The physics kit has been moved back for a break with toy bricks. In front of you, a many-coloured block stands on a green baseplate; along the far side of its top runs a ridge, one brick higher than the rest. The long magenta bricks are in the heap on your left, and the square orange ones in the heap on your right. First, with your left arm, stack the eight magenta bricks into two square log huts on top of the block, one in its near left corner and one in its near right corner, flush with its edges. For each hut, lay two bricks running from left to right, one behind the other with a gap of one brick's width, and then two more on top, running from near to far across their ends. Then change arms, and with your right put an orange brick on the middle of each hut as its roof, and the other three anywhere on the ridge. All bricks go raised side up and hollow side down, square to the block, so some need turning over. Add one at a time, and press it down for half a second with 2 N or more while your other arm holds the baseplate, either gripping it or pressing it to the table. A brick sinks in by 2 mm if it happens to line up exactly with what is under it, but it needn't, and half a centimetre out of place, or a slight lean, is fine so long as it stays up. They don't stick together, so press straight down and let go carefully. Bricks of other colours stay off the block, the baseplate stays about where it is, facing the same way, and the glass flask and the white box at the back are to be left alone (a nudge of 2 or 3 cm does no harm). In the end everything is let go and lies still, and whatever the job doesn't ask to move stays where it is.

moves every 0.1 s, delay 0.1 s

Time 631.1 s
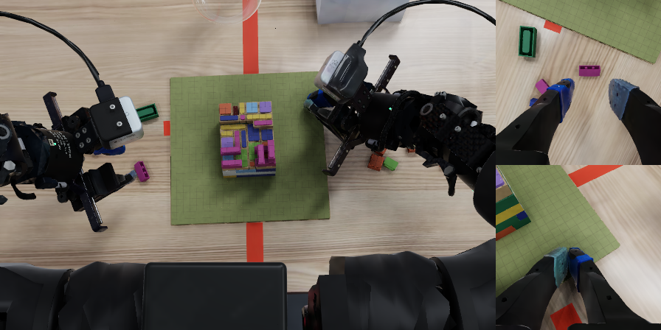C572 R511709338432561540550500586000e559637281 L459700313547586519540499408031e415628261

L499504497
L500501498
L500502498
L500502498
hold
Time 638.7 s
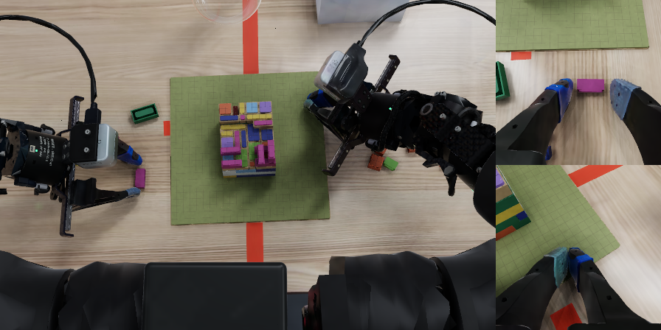C572 R511708338432561540550500586000e559637281 L462709312577564500500499400029e427634278

L500500500501500500489
L500500500501500500492
L500500499500500500492
L499500500500500500492
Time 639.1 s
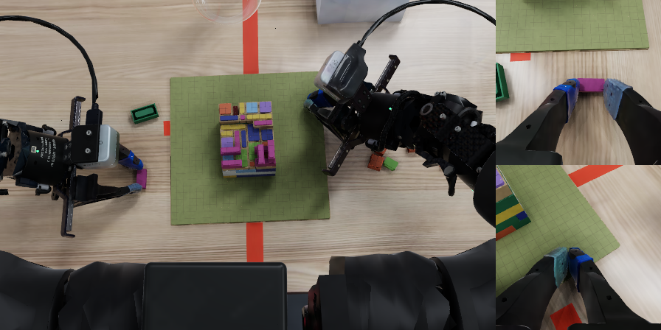C572 R511708338432561540550500586000e559637281 L462709312577563500500500400022e427634278

L499495500
L499490500
L493490497500500511490
L487493495501500523490
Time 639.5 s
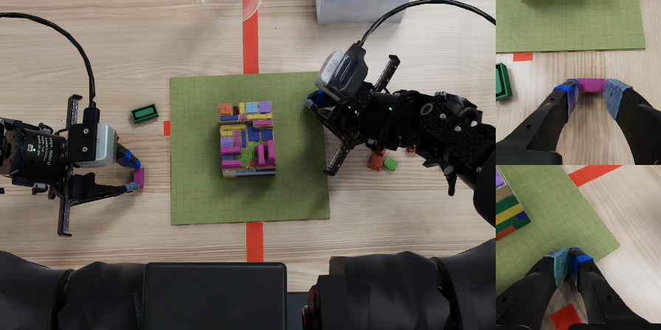C572 R511708338432561540550500586000e559637281 L461707312575567500501499400022e424632276

L486493492502502526490
L488495489501503525490
L486497490501502526490
L484498491501501526490
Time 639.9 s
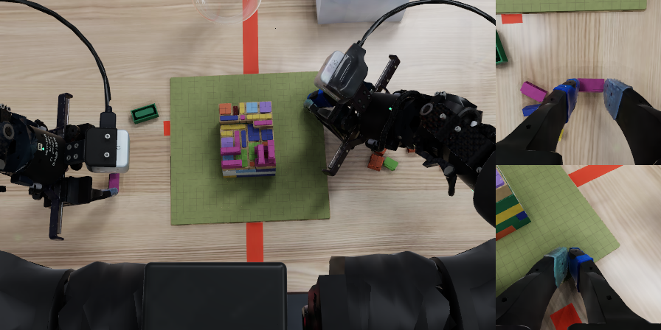C572 R511708338432561540550500586000e559637281 L453706309544590500501500400022e415625271

L485499492501501526490
L485499493501501526490
L485500492501501526490
L487501492501501525490
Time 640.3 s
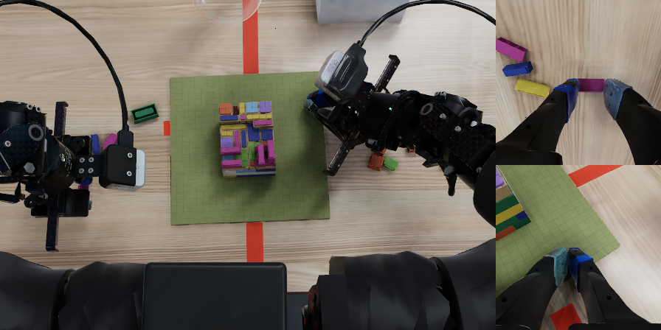C572 R511708338432561540550500586000e559637281 L444706306505600500502500400022e415625270

L486502490500501526490
L485503490500501526490
L486503490500501526490
L485504490500501527490
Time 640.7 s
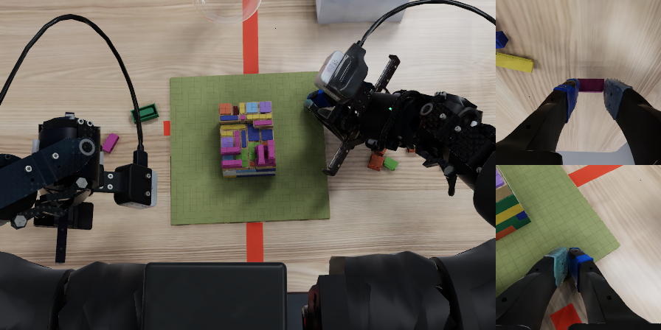C572 R511708338432561540550500586000e559637281 L437707303468595501501501400022e419629272

L491506494500501516490
L499509497499500505490e510511495
L499506500e505507493
L501504499
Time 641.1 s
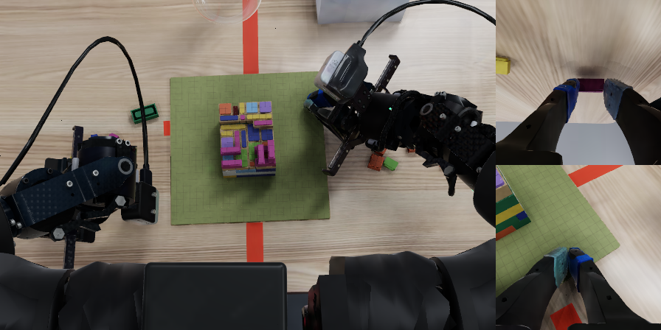C572 R511708338432561540550500586000e559637281 L434709300450587500501500400022e424634272

L501501501501500500514
L501501501500500500512
L501501500500500499509
hold
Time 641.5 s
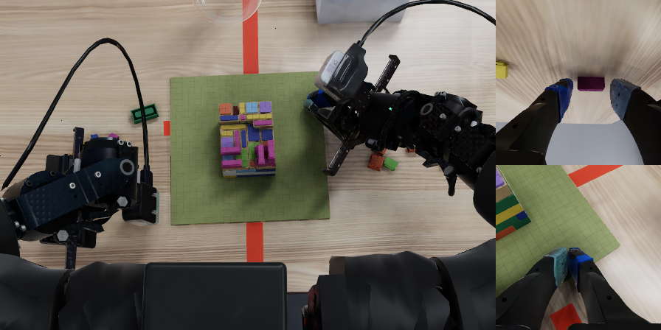C572 R511708338432561540550500586000e559637281 L434709300450586500501500400033e425635272

hold
hold
L501494500
L501488500
L499488500500490495500
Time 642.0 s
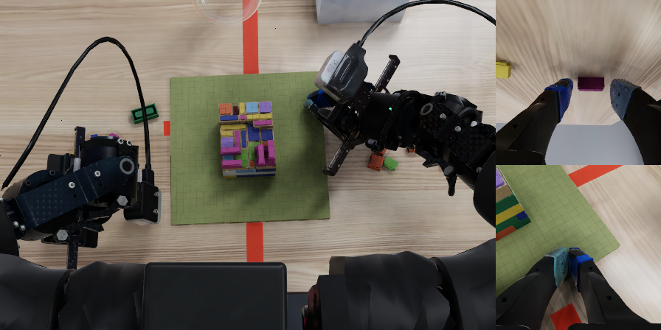C572 R511708338432561540550500586000e559637281 L435708300451587500501500400033e424635271

L499491500501481490500
L498491502503476489484
L499492502503476488484
L499493501504476488490
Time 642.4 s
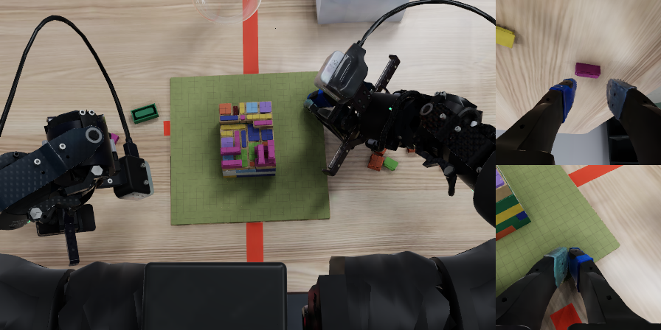C572 R511708338432561540550500586000e559637281 L435705300465593490527500404023e421632270

L498493500505475489500e484484495
L499493500506475489500e484484493
L498492501507477490500
L499492501508476490500
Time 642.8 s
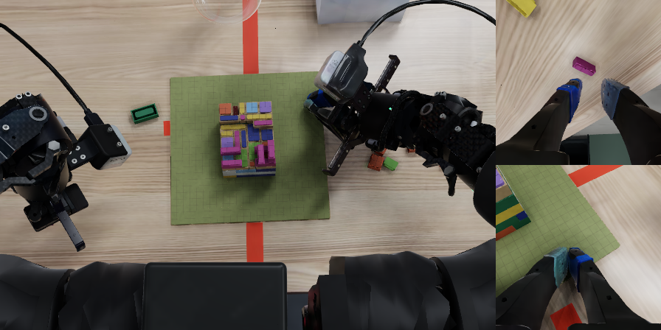C572 R511708338432561540550500586000e559637281 L436703300485598489558500419018e415627267

L499493499509476491500
L498493499510476492500
L498492499510477492500
L498493499510477494500
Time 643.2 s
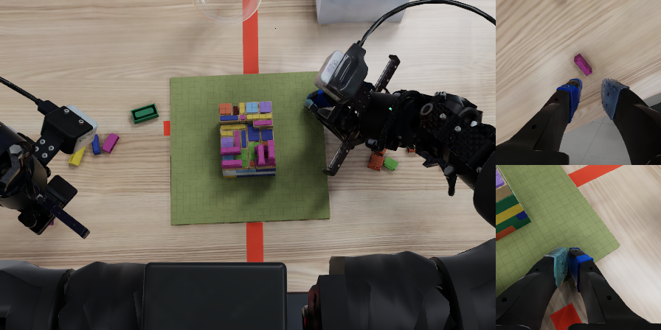C572 R511708338432561540550500586000e559637281 L436700300500600500583500444018e411622260

L497493498511476495500
L498498496511477495500
L495501495511477496500
L496504495512477497500
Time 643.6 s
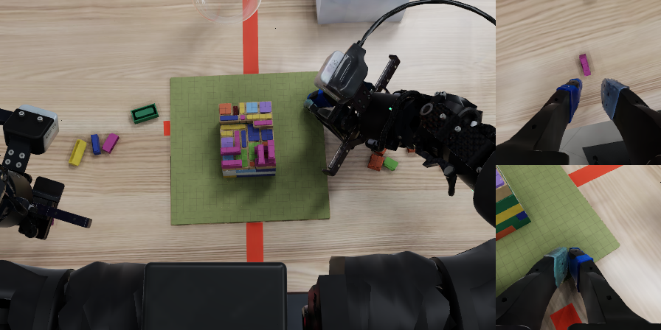C572 R511708338432561540550500586000e559637281 L435698300504598518597500476018e408617254

L496504496512476499500
L499507496506486499500
L502510497501497499500
L501507500
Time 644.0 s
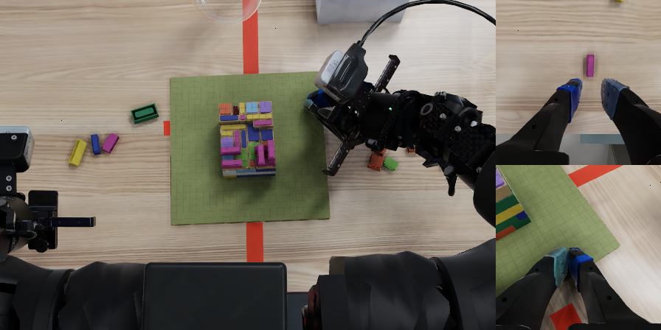C572 R511708338432561540550500586000e559637281 L433701299500595531600500500018e408617249

L500503500
hold
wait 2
L502507503
L502513508
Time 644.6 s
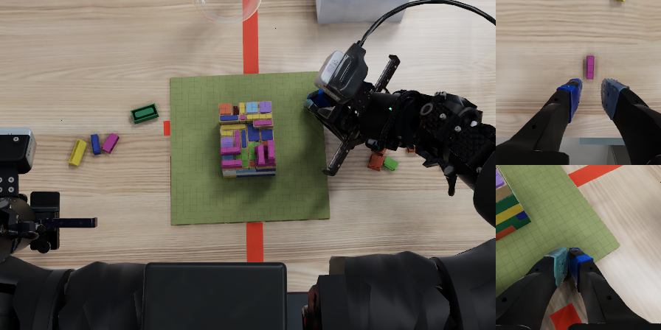C572 R511708338432561540550500586000e559637281 L433702299500595532600500500018e409619249

L501514505
L499512501
L499510499
L500508500
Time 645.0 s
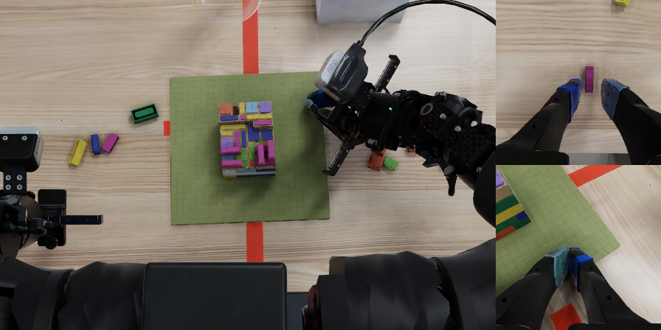C572 R511708338432561540550500586000e559637281 L434707301500595531600500500018e411623250

L500505501
L500503500
L500501501501500499482
L500501500501500499482
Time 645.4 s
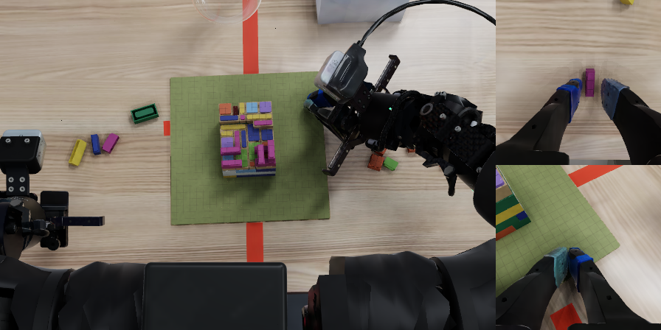C572 R511708338432561540550500586000e559637281 L434709301500595531600500500012e412624250

L499500499500499500494
L499501498499499500494
L500501499499500500494
hold
hold
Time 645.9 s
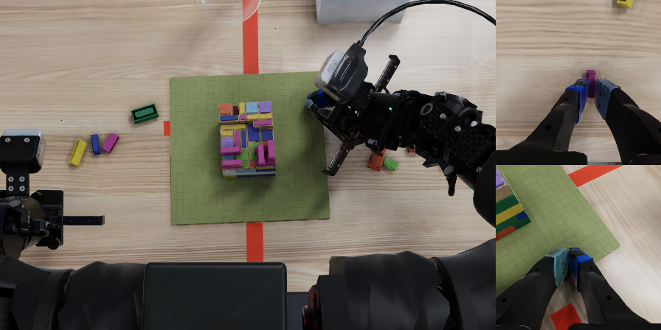C572 R511708338432561540550500586000e559637281 L434709302500595532600500500006e412624250

hold
hold
L499495500
L500490500
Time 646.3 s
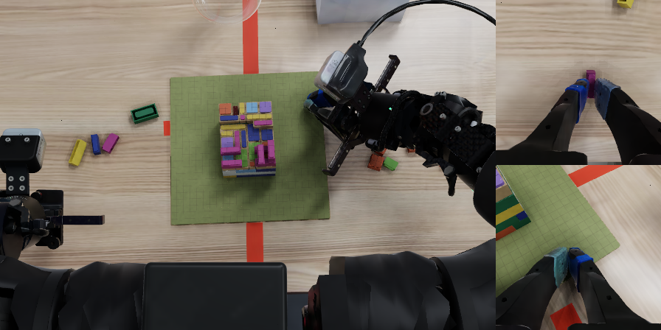C572 R511708338432561540550500586000e559637281 L434709301500595532600500500006e412624250

L503482500
L506476504502499500494
L519470507
L532466509
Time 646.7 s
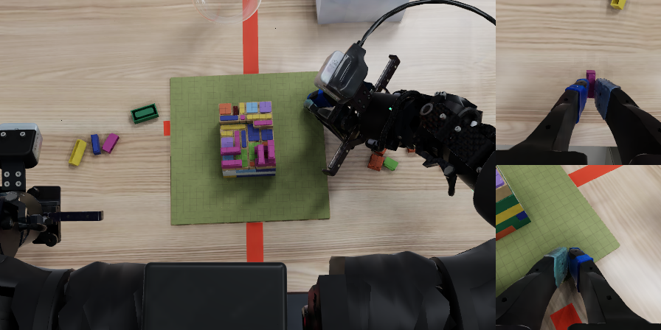C572 R511708338432561540550500586000e559637281 L435702301499595530600501502006e411622250

L548466514
L556471516502501499494
L566478516502501497494e553562492
L564481517502497497494
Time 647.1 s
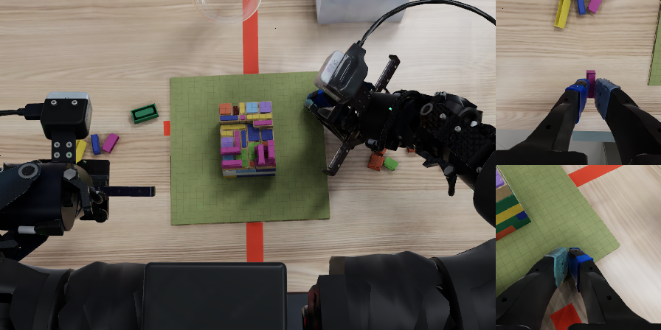C572 R511708338432561540550500586000e559637281 L452691306497595531600502501006e417630253

L562487516501498498494
L563490518502499498494
L558499514e560521512
L553505513
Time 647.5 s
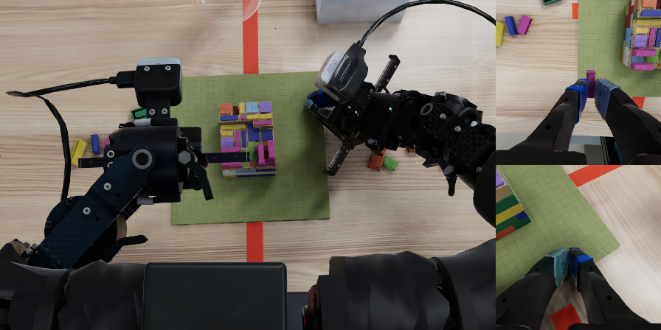C572 R511708338432561540550500586000e559637281 L476687313498595532600500504006e441647256

L537511508500499500494
L524513507e532503497
L510512504e523502489
L503511501
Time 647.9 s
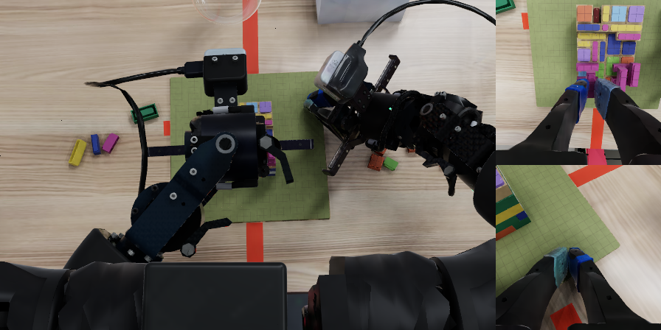C572 R511708338432561540550500586000e559637281 L490691316499595532600500505006e456650259

L498508502
L498506502
L500502502e507500492
Le507500493
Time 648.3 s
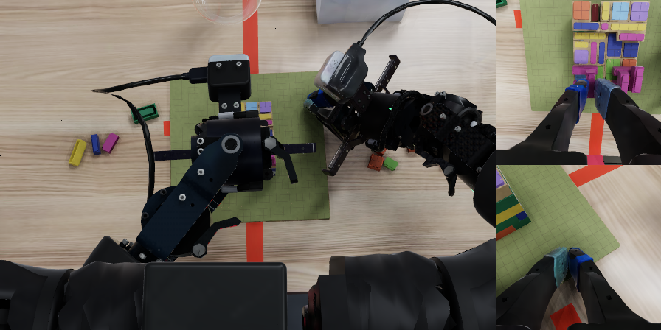C572 R511708338432561540550500586000e559637281 L490694316498595531600500505006e459650257

L500499502
L498499502
L498499502
L499499502
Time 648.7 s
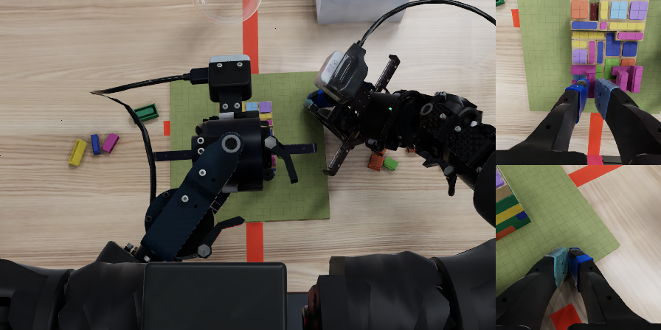C572 R511708338432561540550500586000e559637281 L490695316499595531600500505006e461650256

hold
hold
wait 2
L499502500
L498503500
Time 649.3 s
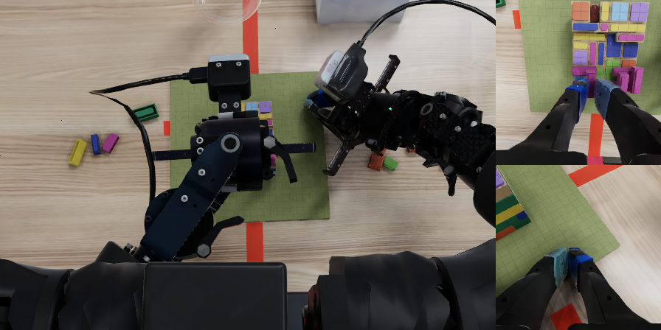C572 R511708338432561540550500586000e559637281 L490695316498595532600500505006e461650255

L498503499
L498502499
L499501499
hold
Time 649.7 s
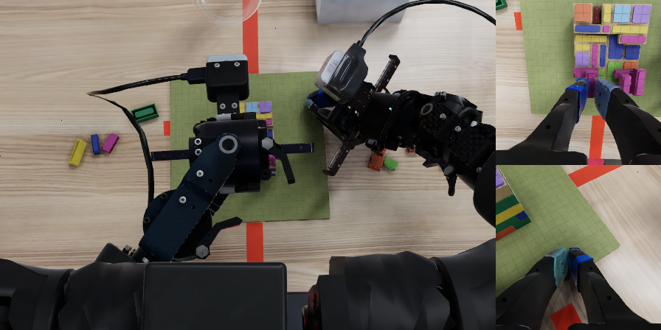C572 R511708338432561540550500586000e559637281 L490695317498595532600500505006e461650255

hold
L501501499
L503500500500501500494
L503500500
L502500500
hold
L502500500
L502500500
L502499500
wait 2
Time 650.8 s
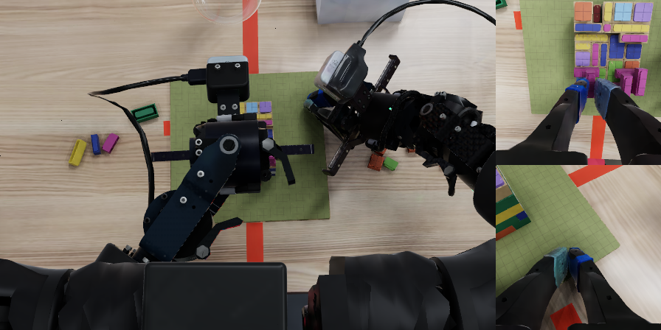C572 R511708338432561540550500586000e559637281 L490695316498595532600500505006e461650255

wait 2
R500501500 L500500501
R501502499 L500501501
R502505497 L499502499499500500494
R503508496 L498503497
R501507495 L498505494497500500494
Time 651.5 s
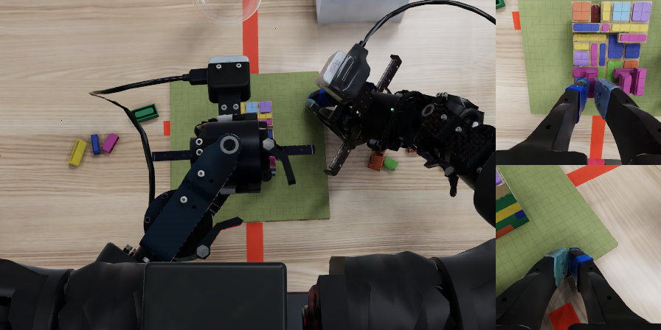C572 R512708338431560541551499586000e559637281 L490695316498595532600500505006e461650255

R502507495 L498506492496500500494
R501507495 L498506493497500500494e505500495
R501507495498499498500 L498505493497499500494e505500495
R501506495498499498500 L497506493497499501494
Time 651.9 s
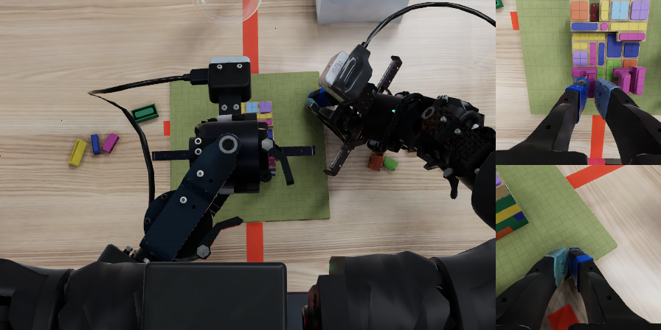C572 R512708338430558542551500586000e558638281 L490695316499595532600500504006e461650255

R502506495498499497500 L498505494497499500494
R502506495498499497500 L498505494497499500494
R502506495498499498500 L498505494497499500494
R502506495 L498505494497500501494
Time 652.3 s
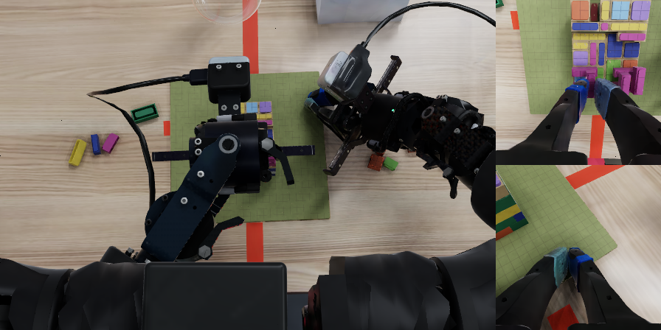C572 R512708338431559542551499586000e558638281 L490696316499595532600500504006e462650254

R502506495 L498505494497500501494
R502506495 L498505494
R502506495498499498500 L498505494
R502506495498499498500 L498505494
R502506495498499498500 L498505494
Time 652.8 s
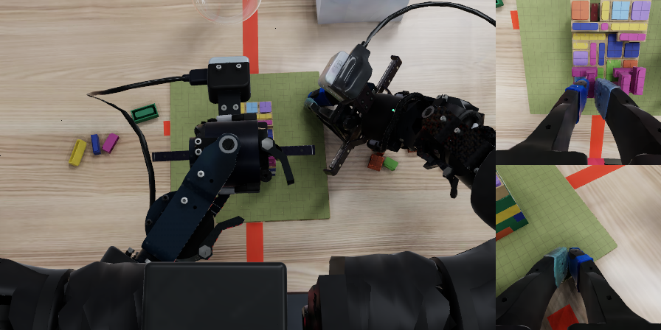C572 R512708338430558541551500586000e558638281 L490696316499595532600500504006e462650254

R502506495 L498505494
R502506495499499497500 L498505494
R502506495499499497500 L498505494
R502506494498499498500 L498504494
R502506494 L498505494
R502506495 L498505494
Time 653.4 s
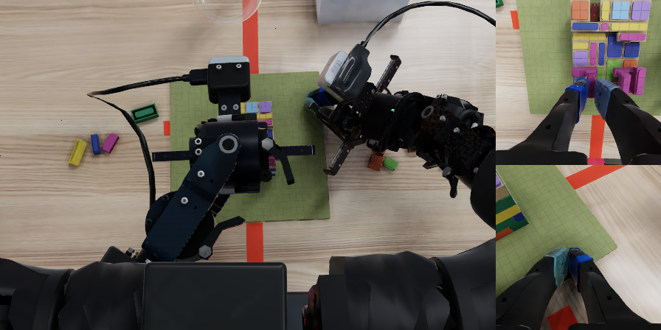C572 R511708338430559541551499586000e558638281 L490696316499595532600500504006e462650254

R502506495 L500501498499500500494
R502506495 L501498501501500500494
R502506495
R502506495498499498500
R500502497498499498500 L500499501501500500517
R499498499498500497500 L500499501500500500517
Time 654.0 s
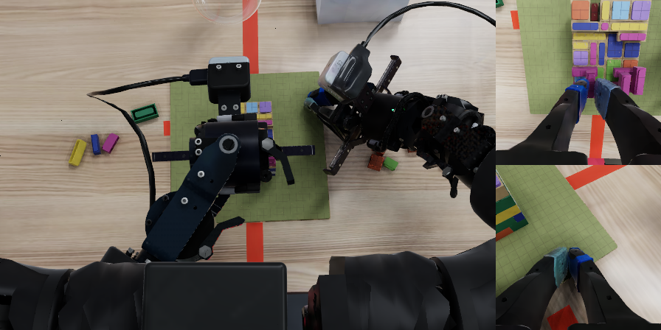C572 R511708338430559541551500586000e558637281 L490696316499595532600500504007e462650254

R499498499 L500496502501500500513
R498498499 L501492505
R499498499 L501486504
R499498499 L501481504
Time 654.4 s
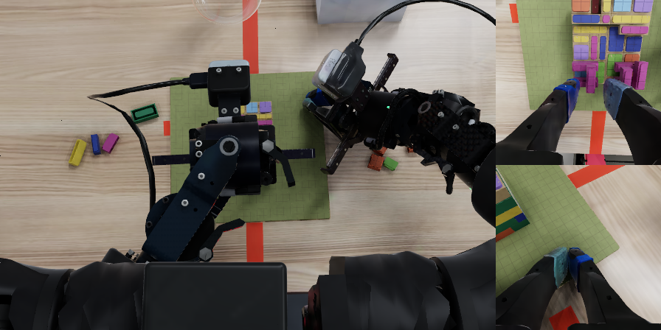C572 R511709338432562540550499587000e559637281 L490695315499595530600500505022e462650254

L497476507
L494474509
L479483513499508500500e488500510
L466492516495516500500e476499513
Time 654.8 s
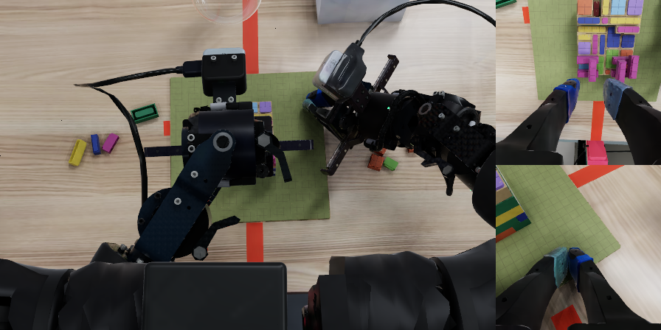C572 R511709338432562540551500586000e559637281 L488688315500596528600499501022e459650256

L455503519494516501500
L458509518493517502500
L457514518494519505500
L461517516493518503500
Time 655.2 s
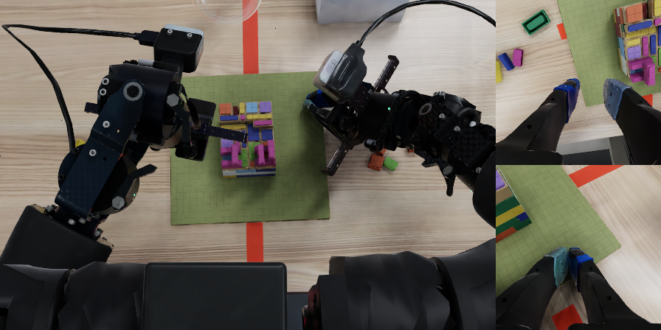C572 R511709337432562540551500586000e559637281 L473691319505598517597499476022e446648263

L460517517494517504500
L460517517494517504500e476484524
L465515514494517504500e479483524
L467512513494518506500
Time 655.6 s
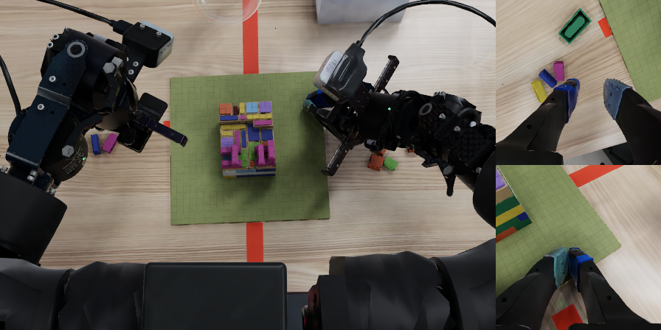C572 R511709337432562540551500586000e559637281 L458698324504600505587499451022e438644270

L484510509497511503500
L496509506
L501505503
L503501503
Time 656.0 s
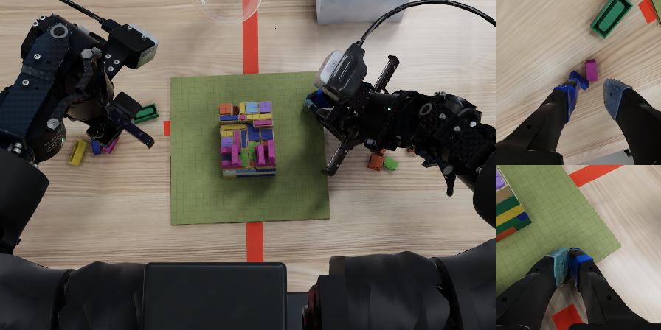C572 R511709337432562540551500586000e559637281 L451703325500600500581500442022e435641275

L504499504
L504498504
L503498504
L503498504
L503499503
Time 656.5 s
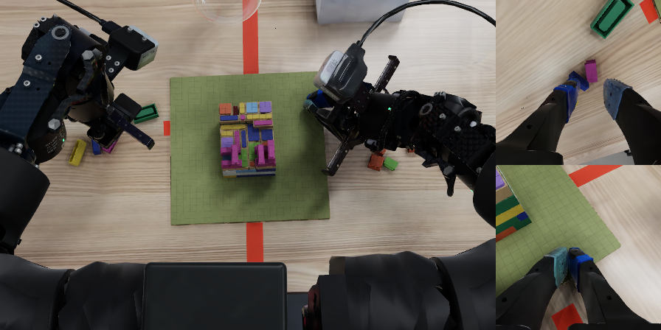C572 R511709337432562540551500586000e559637281 L451703325500600500581500441022e435641275

L502499502
hold
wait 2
L500503501504495497494
L500506501508490494494
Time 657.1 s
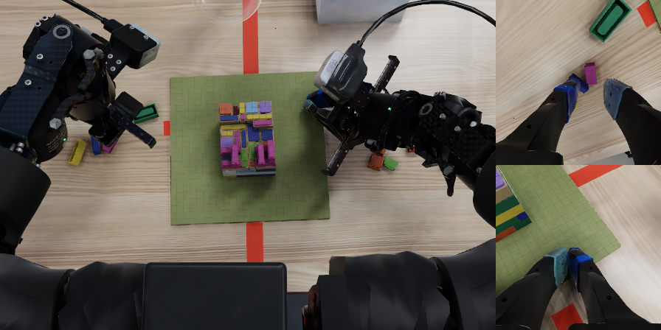C572 R511709337432562540551500586000e559637281 L452703326501600502581500442021e435641274

L498508498509487494500
L496508498509487495500
L498509499506492496500
L497510498502497499500
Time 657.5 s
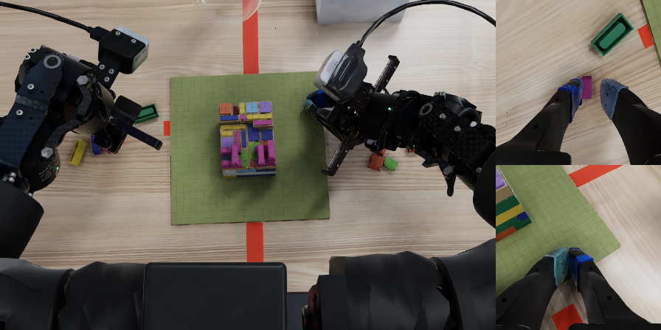C572 R511709337432562540551500586000e559637281 L453706327508599515589500454016e434643269

L497509499
L497508499
L499506499
L499504499
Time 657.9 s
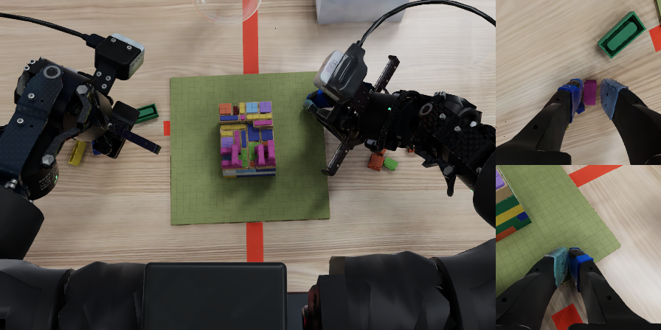C572 R511709337432562540551500586000e559637281 L452709327508598517590500456016e435643268

L500502499499500500489
L500501499499500500489
hold
hold
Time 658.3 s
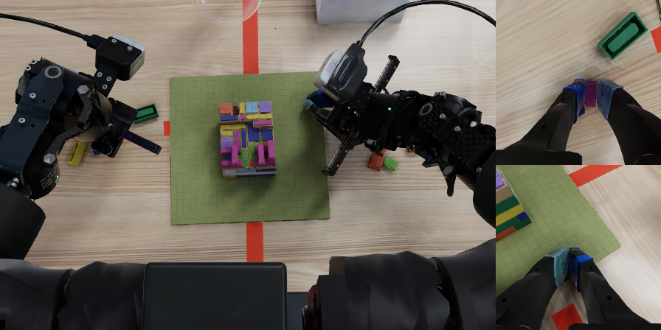C572 R511709337432562540551500586000e559637281 L452709327508598516590500456009e435643268

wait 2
L499496499
L499491499
L501485496501493500491
L501482491501486500491
L505487483500484500491
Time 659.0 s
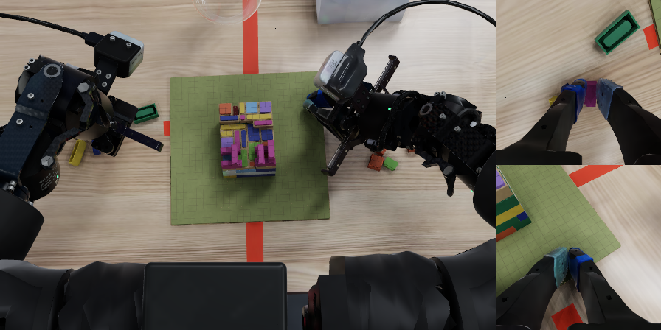C572 R511709337432562540551500586000e559637281 L453706325507598516592500461009e434643266

L506493481501484500491
L507501478500484500491
L508505479500484499491
L506510483500484499491e505503486
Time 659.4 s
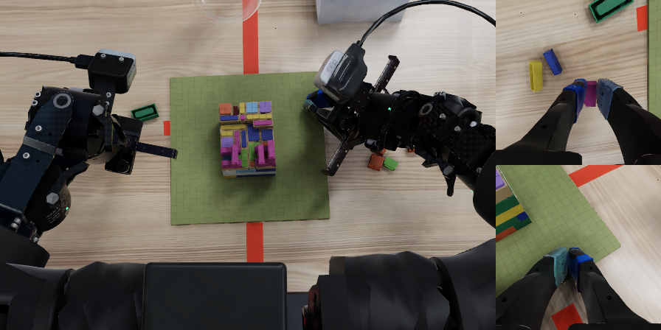C572 R511709337432562540551500586000e559637281 L455704318503598517599500483009e435645259

L504513487501484500491e506503489
L502512493500491500491
L502511495
L499506500
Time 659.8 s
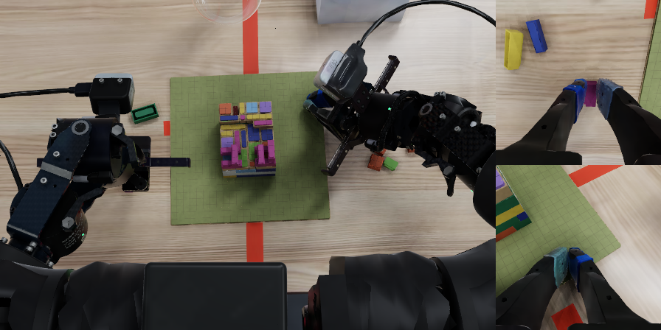C572 R511709337432562540551500586000e559637281 L457708314500598518600500500009e438646255

L500503501
L500501501501500500514
L500501500501500500512
L500500500500499500510
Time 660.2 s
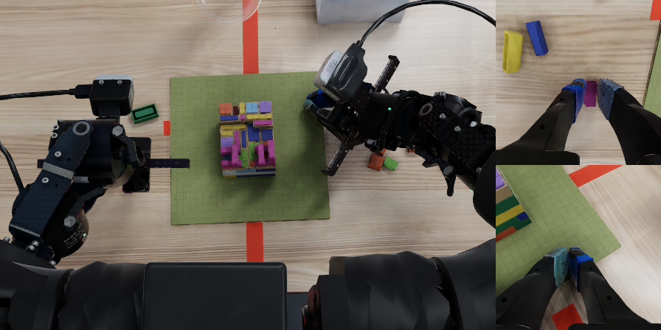C572 R511709337432562540551500586000e559637281 L457709314500598518600500500016e438646255

hold
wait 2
L499494499
L499488500
L500482502501513500500
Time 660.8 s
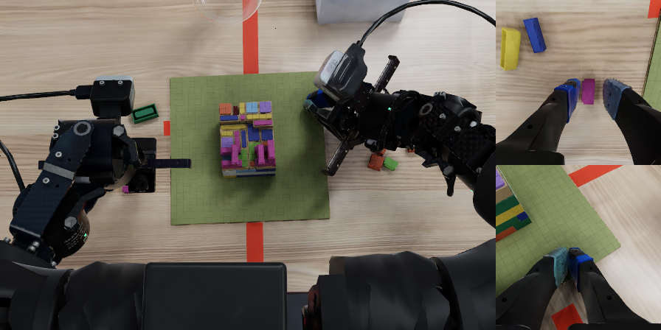C572 R511709337432562540551500586000e559637281 L457708314500598517600500501021e437646256

L499480503501524500500
L500480508501529501505
L501481513501529501505
L502486518501529500500
